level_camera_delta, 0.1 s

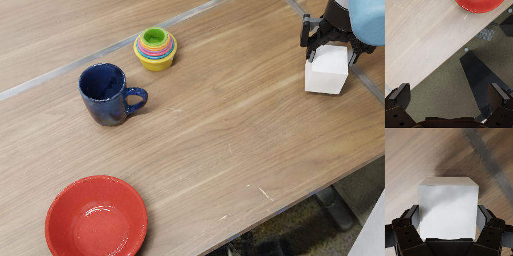R 257 698 562, 0 100 1, 99 0 -12, 62. L -275 482 89, 0 100 -2, 98 -1 -21, 85. Camera 793, 0 86 50, 100 0 0

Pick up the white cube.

R500507500500500500460 L500500500
